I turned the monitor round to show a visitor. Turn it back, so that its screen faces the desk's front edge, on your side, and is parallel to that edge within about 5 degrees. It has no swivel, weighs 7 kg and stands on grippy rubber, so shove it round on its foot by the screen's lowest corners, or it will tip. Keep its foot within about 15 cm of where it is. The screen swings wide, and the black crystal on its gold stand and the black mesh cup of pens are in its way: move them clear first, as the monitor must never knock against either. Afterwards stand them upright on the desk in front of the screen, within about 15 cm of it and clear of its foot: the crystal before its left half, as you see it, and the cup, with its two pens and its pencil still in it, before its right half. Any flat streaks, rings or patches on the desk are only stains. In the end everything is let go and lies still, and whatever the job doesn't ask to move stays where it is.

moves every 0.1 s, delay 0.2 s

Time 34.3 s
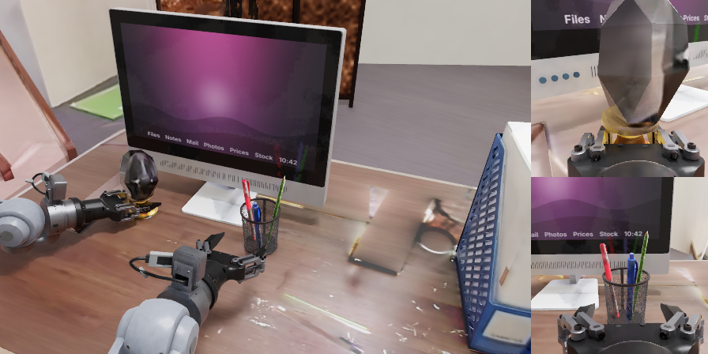C534 R493640402535525590593500463089e448623246 L436656456574526561564500423044e295604401

L503499502
L502498501
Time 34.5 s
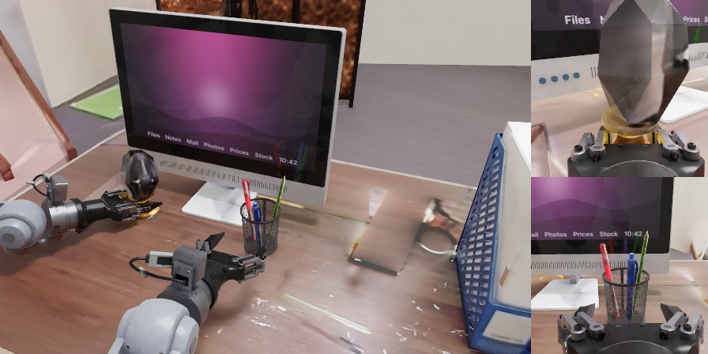C534 R493640402535525590593500463089e448623246 L437656456575525562564500423044e295605401

L501498500
hold
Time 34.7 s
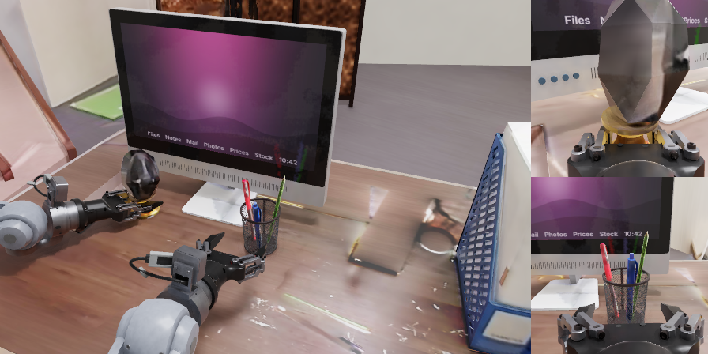C534 R493640402535525590593500463089e448623246 L437656456575524562564500423043e296605401

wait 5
L501499500
L501500500
L500500501500500500540
L500500501500500500540
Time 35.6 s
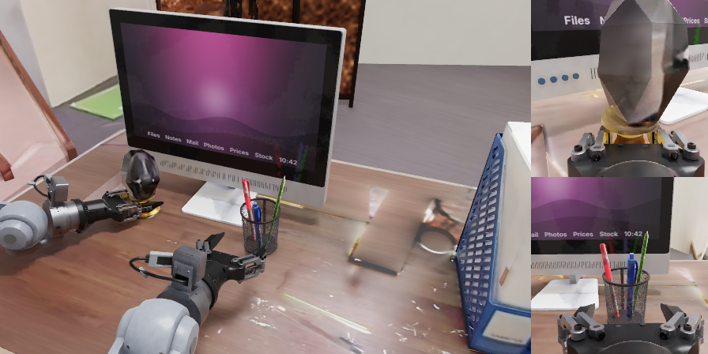C534 R493640402535525590593500463089e448623246 L437656456575524562564500423043e296605401

L500501500499500500540
L499505499499500501524
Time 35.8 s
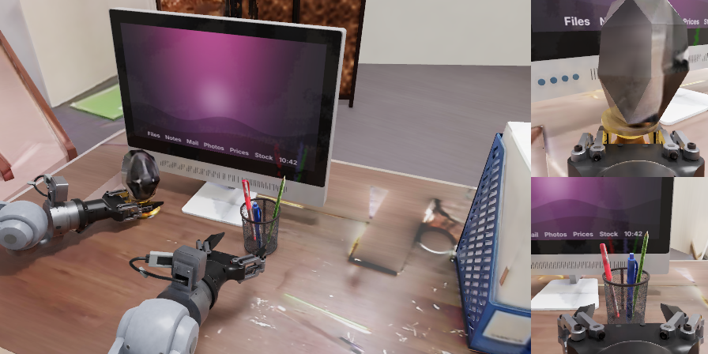C534 R493640402535525590593500463089e448623246 L437655457575523562564500423065e296605401

L499505499499500501510
L498504500
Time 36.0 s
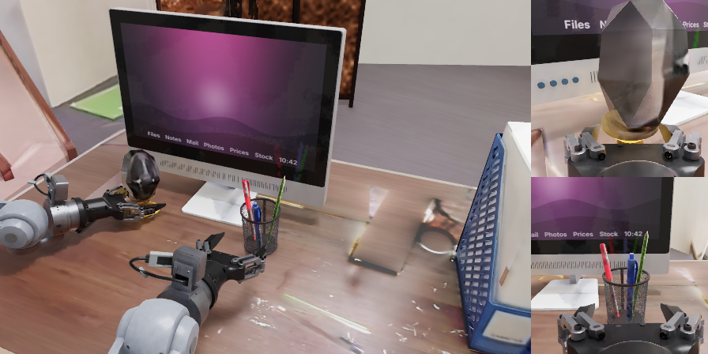C534 R493640402535525590593500463089e448623246 L437655457575523562563500423086e296605401

L499503500
L499503500
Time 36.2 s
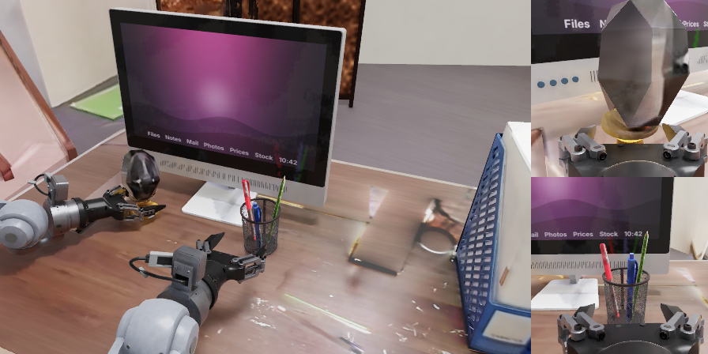C534 R493640402535525590593500463089e448623246 L437655457575523562563500423089e296605401

L499502500
L490498492
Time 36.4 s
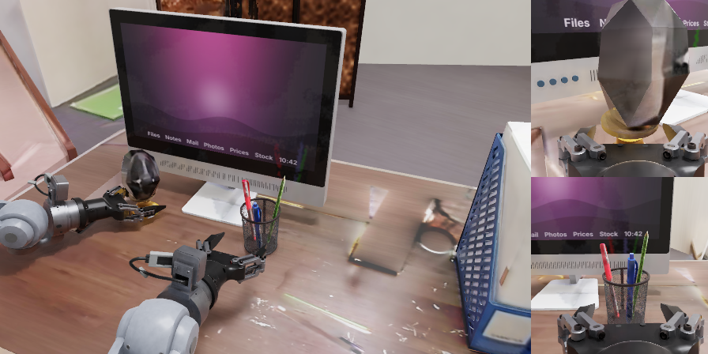C534 R493640402535525590593500463089e448623246 L437656457575524562563500423089e295605401

L482495485
L476492479
L474490476
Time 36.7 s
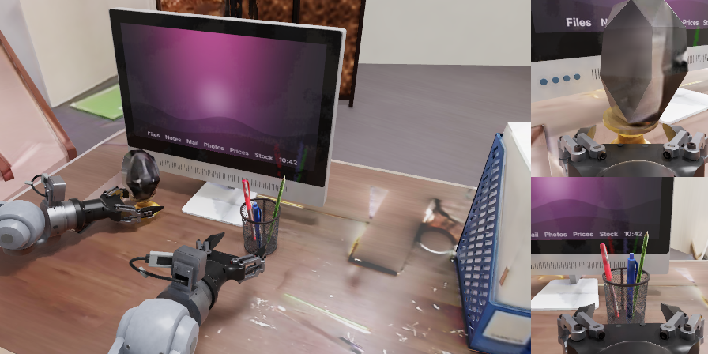C534 R493640402535525590593500463089e448623246 L433655454575524562564500423089e293603401

L480493480
L480484480
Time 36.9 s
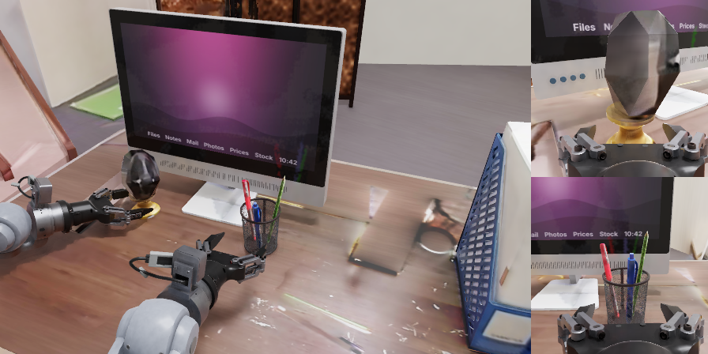C534 R492640402535525590593500463089e448623246 L428653450575524562564500423089e288599400

L476474478
L479465480e477471497
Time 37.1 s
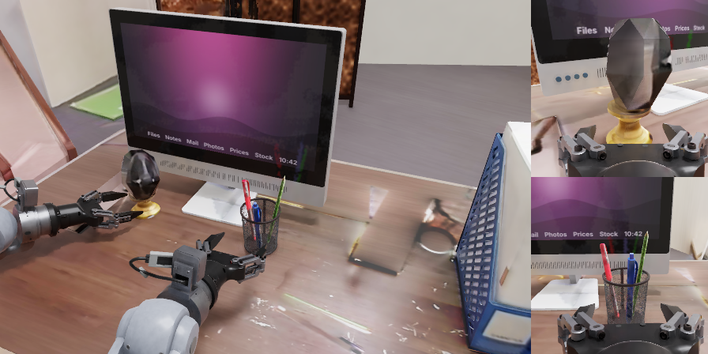C534 R493640402535525590593500463089e448623246 L424652447575524562564500423089e284595400

L485460484e481472498
L493473492
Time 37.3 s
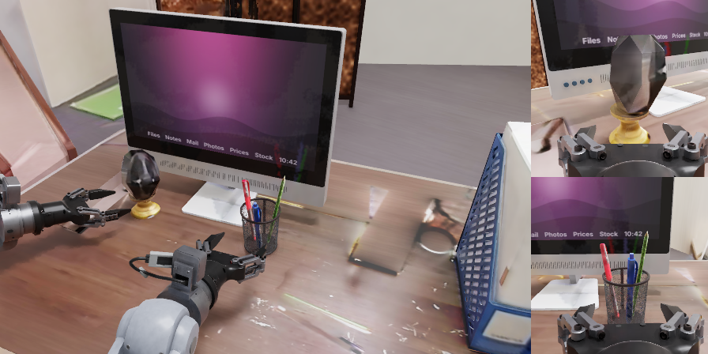C534 R493640402535525590593500463089e448623246 L419646442575525561563500423089e280589399

L499490496
hold
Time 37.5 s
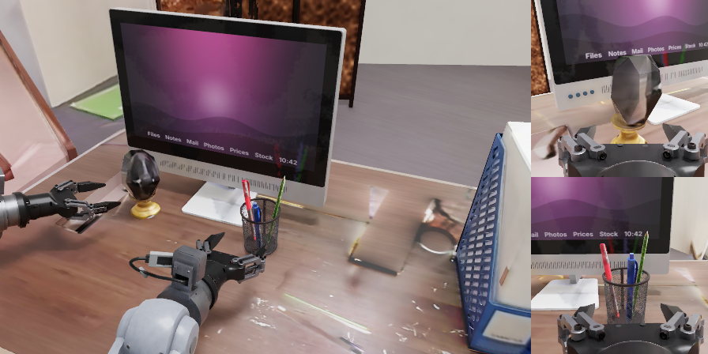C534 R493640402535525590593500463089e448623246 L417639441575524561563500423089e277585399

hold
hold
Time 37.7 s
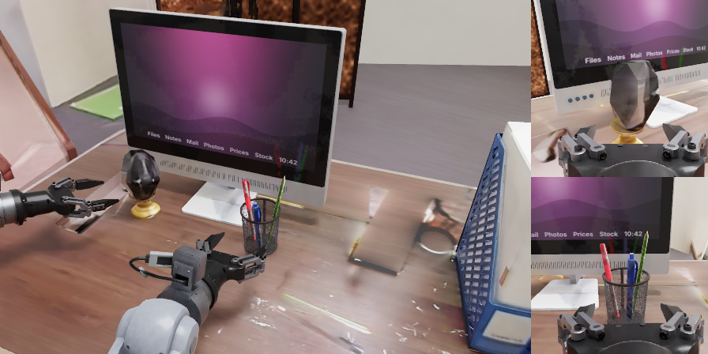C534 R493640402535525590593500463089e448623246 L417639441575524561563500422089e277584399

hold
hold
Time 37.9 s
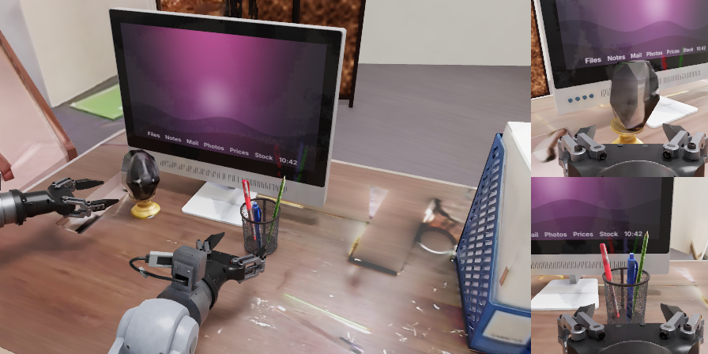C534 R493640402535525590593500463089e448623246 L417639440575524561563500423089e277584399

hold
hold
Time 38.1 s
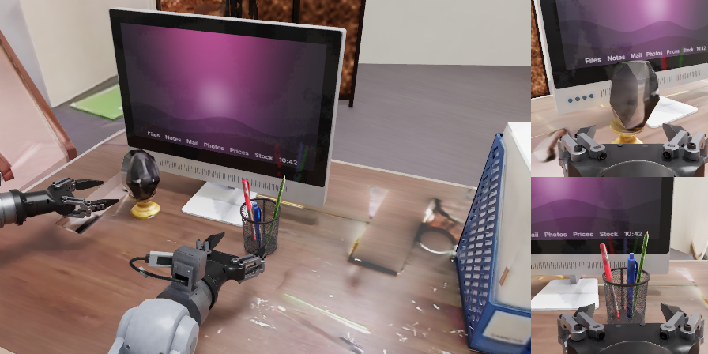C534 R493640402535525590593500463089e448623246 L417639440575524561563500423089e277584399

hold
hold
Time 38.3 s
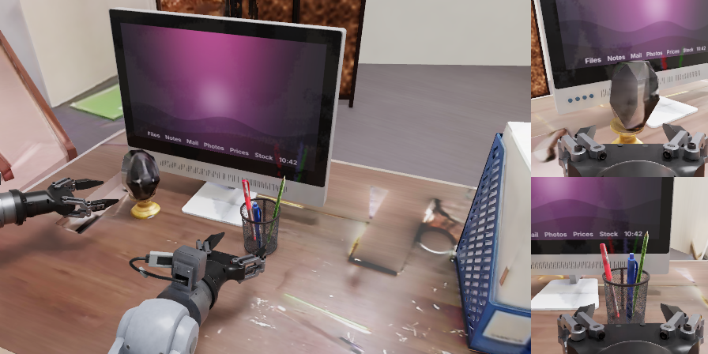C534 R493640402535525590593500463089e448623246 L417639440575524561563500423089e277584399

hold
hold
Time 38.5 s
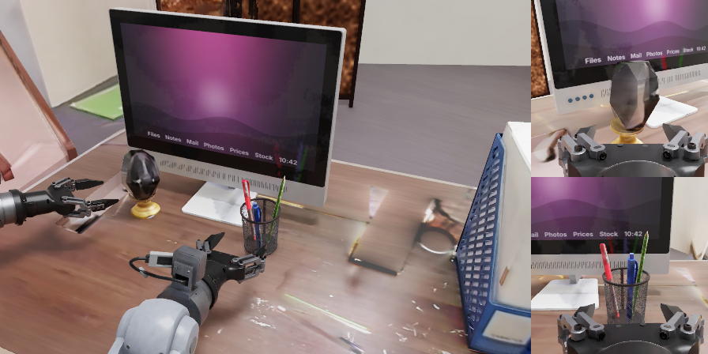C534 R493640402535525590593500463089e448623246 L417639440575524561563500423089e277584399

hold
hold
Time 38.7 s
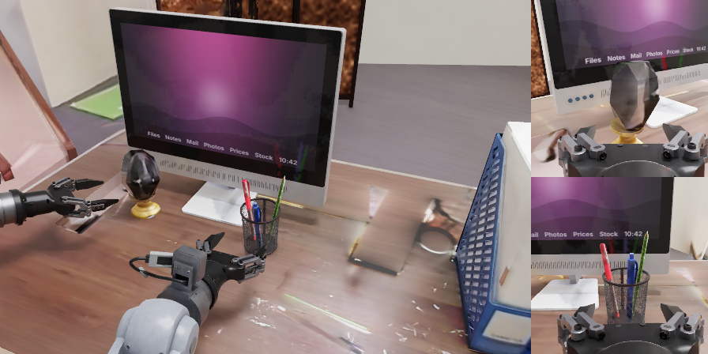C534 R493640402535525590593500463089e448623246 L417639440575524561563500423089e277584399

done
